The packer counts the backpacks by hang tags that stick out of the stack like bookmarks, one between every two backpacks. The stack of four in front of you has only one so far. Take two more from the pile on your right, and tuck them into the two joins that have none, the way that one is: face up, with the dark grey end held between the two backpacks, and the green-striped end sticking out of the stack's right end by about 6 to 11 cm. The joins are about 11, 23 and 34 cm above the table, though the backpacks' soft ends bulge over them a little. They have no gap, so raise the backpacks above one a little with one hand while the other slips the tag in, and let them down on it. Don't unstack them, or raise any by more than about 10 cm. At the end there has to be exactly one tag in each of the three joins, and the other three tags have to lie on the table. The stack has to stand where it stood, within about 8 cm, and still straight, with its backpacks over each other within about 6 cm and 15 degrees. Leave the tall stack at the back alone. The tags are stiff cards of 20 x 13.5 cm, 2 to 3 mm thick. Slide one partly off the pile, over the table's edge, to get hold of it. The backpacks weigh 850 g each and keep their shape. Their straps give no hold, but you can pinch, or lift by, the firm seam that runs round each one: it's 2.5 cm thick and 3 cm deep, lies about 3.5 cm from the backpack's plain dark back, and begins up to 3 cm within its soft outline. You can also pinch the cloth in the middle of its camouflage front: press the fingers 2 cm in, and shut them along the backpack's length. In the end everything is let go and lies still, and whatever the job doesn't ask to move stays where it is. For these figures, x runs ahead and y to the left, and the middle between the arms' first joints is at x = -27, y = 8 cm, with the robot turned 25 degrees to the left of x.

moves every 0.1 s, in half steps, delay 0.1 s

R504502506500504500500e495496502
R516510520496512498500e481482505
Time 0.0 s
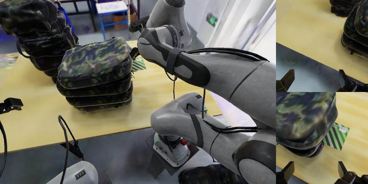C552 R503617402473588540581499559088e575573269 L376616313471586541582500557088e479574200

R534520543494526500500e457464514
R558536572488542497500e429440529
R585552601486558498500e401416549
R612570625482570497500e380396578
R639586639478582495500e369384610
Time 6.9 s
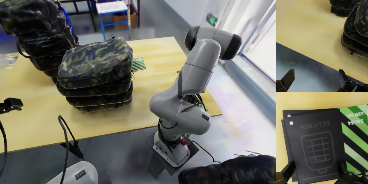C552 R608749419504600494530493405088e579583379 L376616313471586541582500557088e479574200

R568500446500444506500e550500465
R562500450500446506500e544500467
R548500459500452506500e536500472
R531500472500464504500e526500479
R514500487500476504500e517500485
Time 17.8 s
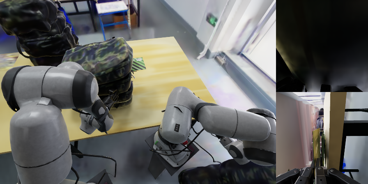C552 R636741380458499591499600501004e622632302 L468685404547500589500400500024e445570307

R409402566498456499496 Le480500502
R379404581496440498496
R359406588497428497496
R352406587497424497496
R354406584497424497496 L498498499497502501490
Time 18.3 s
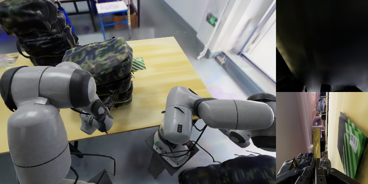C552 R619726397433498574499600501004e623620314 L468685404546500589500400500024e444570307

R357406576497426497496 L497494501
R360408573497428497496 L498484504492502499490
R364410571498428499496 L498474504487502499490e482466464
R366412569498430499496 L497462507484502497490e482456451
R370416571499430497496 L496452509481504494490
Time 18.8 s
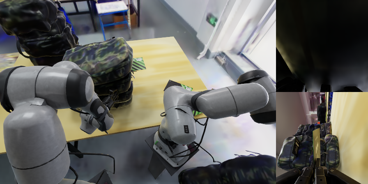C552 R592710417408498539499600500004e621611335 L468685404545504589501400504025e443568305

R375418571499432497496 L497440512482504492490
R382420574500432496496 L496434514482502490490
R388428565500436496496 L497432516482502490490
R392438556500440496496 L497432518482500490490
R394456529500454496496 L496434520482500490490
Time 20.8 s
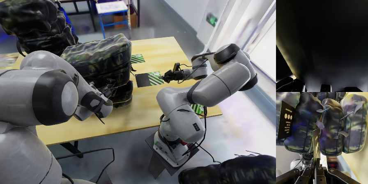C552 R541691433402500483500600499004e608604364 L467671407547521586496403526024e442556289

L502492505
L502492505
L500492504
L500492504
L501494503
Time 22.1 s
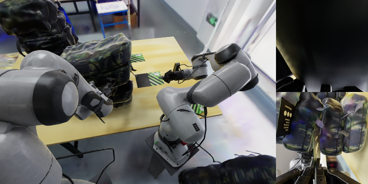C552 R541691432402500482500600500004e608603364 L468670408547519586496403524024e442556289

hold
L499502497
L499504497
L500504496
R488502502 L500504496
R478502500 L500504496
R456502497 L500504496
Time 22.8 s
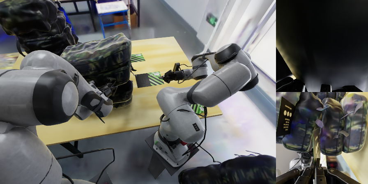C552 R540691432402500482500600500004e608603364 L468669408547519586496403523024e442556289

R433500494 L500504496
R419498492 L500504496
R414496492 L500504496
R414492492 L499504497
R417490491 L499504497
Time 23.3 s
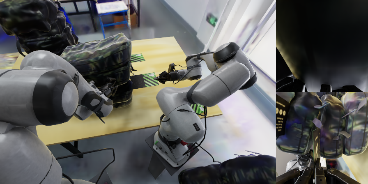C552 R528692431402500481500600501004e607603366 L468669408547519586496403523024e442556289

R424490496 L499504497
R428490500 L499504497
R436492512 L499504497
R442494523 L499504497
R447496532 L499504497
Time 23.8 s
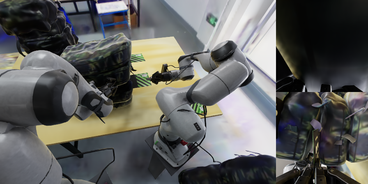C552 R515693431402500481500600501004e604602369 L468669408547519586496403523024e442556289

R447498538 L499504497
R447500543 L499504497
R447502547 L499504497
R455502544497504503496 L499504497
R462502543497506503496
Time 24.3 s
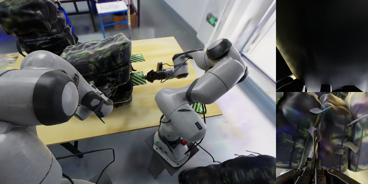C552 R506693436402502480501600502004e601603373 L468670408547519586496403523024e442556289

R477502534494506504496 L500508496503500499490
R488500528494506504496 L502512496
R494498524494506504496 L504530491513500501490
R497496523494506504496 L505544489520502504490
R498496521495506502496 L509556489526502505490
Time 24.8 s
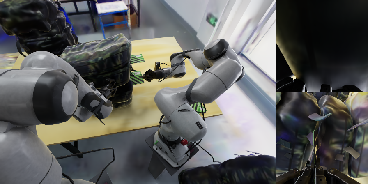C552 R504694437402501480501600502004e600605375 L467672406546516587496402520024e441557291

R498496521495506502496 L510560491528502505490
R497496516495504502496 L511558494528502505490
R495496511 L512554497526502506490
R496498505 L513546501522502505490
R496498500 L512538503519502506490e486550555
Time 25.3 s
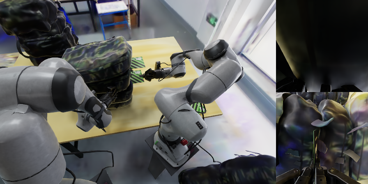C552 R504694440402500483500600500004e600606375 L467681403545504589498400506024e440564301

R496496498 L513526505514504504490e485536539
R496496498 L514516508509504504490
R496498498 L513510510507504503490
R496498498 L515508511505504504490
R496498498 L515508511505504504490
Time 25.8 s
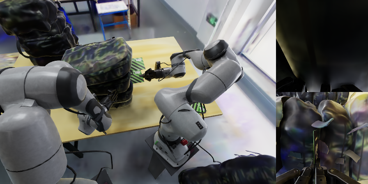C552 R504694440402500483500600500004e600606375 L466683402545501589499400502024e439568305

R496498498 L515508511505504504490
R496498498 L515508511505504504490
R496498498 L513506510504504502490
R497498497 L511506509
R497500497 L510504507
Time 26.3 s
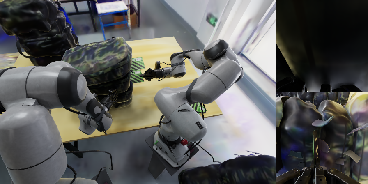C552 R504693440401500483500600500004e600606375 L467684403545500589500400500024e439569306

R500500496 L508502501
R500500496 L507502499
R500500496 L505502498
R500500496 L505502498
R500500496 L504502495
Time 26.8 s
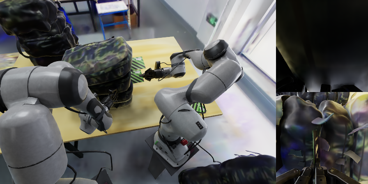C552 R503693441401500483500600500004e600606375 L468684404546500589500400499024e439570307

R500500496 L504502495
R500500496 L504502495
R500500496 L504502495
R500500496 L504502495
R500500496 L503502497
R500500496 L503502497
R500500496500498500540 L503502497498502499540
R500500496500498500540 L503502497498502499540
R502502496500500500540 L503502497498502499540
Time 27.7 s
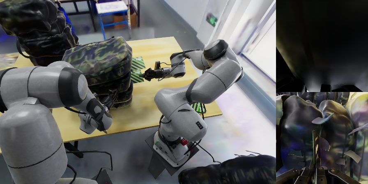C552 R502693440402500482500600500015e600606376 L469684404548499588500400499034e439570307

R511502500500500500540 L493504497498498499533
R528502505500502500540 L486506496497496501524
R540502508500504500540 L486506498497496501515
R564498512501502498540 L484506491497496501506
R585494514502502496537 L485506485e484496496
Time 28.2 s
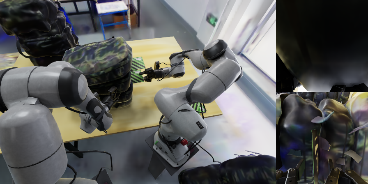C552 R504693440402499482499600499060e600605375 L469684404548499588500400499067e438570307

R608478517504500486528 L481506464e481490490
R625464518506498476518 L478502445
R631458510503498462509 L471498425
R629456502499496452500 L470490411
R611492484487496444500 L470492407
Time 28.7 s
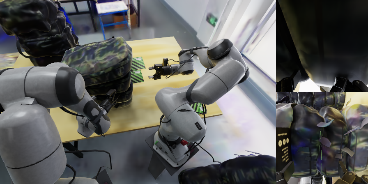C552 R523688445401509485509600500088e601600371 L466687396547501588498400502067e436569306

R593528465477498441500 L471496410
R578570448467502440500 L478522430505500504500
R569602440460506440500 L484546450505500504500
R570614438458512439500 L489578474505500504500
R573614440458514439500 L495606491505498504500
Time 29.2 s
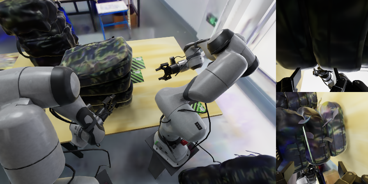C552 R537697440408535483538590480088e597587368 L462691385547501588498400502067e433572308

R584602440459516437500 L498624504505500504500
R593592439460518435500 L499632513506500502500e465636587
R602582439463520434500 L498612514507500503500e468620571
R608574439465520433500 L496590514507500503500
R613564439467522434500 L498554510507500503500
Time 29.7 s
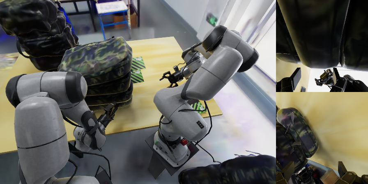C552 R552716431422559481560564453088e591582369 L462711384547502588499400503067e431586319

R616556441469526435500 L501528509507500503500
R620546442471528436500 L503508508507500503500
R623538441473530434500 L502500505507498503500
R626526443477532436500 L500498504507498503500
R626518444481534438500 L501500503506498502500
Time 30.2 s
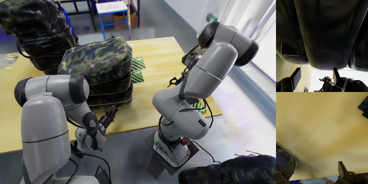C552 R572726423443580480566530431088e585576369 L462714385547501588499400502067e429592322

R627506447485536437500
R626498449487538438500
R624488453491540440500
R621478456494542441500
R615468459498542443500
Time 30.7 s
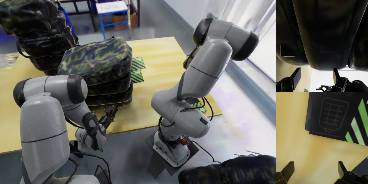C552 R595728416469594484550502414088e579570367 L462714385546500589500400500067e428593322

R612460461502544444500
R602452465507544448500
R593448470511544453500
R569452475512534462500
R551458478511526470500
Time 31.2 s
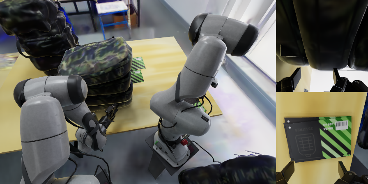C552 R615722412495600492522493403088e573564364 L462714386546500589500400500067e428594322

R527470483506514481500
R512480488505506489500
R504488491503502493500
R504492491502500494500
R504492491
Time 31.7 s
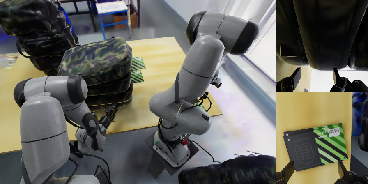C552 R618720411500600494515494401088e570562362 L462714386546500589500400500067e428594322

R504492491
R503492493
R500492494
R499494497
hold
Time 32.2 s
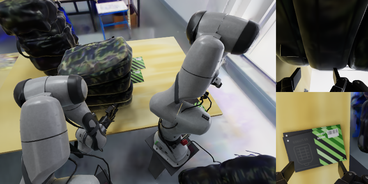C552 R619719410503600495515494401088e570561362 L462714386546500589500400500067e428594322

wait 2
R502504501
R502504501
R502504501
R502504501
R502504501
R502504501
R490518509
R477532519
R455562535500502500500
R433588550
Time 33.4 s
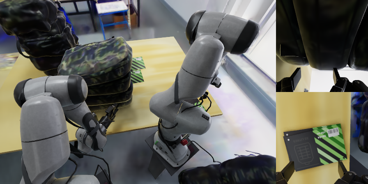C552 R616720411503600495515494401088e569563364 L462714385547500588500400500067e428594322

R420606560500506500500
R418616565499506502500
R435616562499506502500
R453616554501506503500
R479604539502506501500
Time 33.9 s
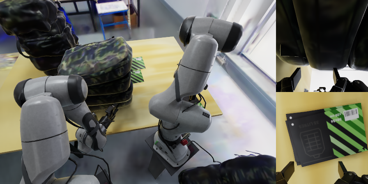C552 R602737419503600494514493401088e568572376 L462714386547500589500400500067e428594322

R495592526502506501500
R503570519
R503552519
R501532518
R499520519
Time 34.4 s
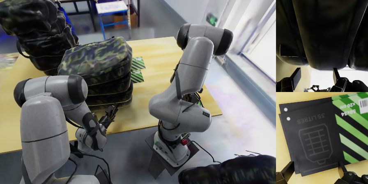C552 R601748420504600494514493401088e570581383 L462714386547500588500400500067e428594322

R497514516
R496512516
R495512513
R495512513
R495512511
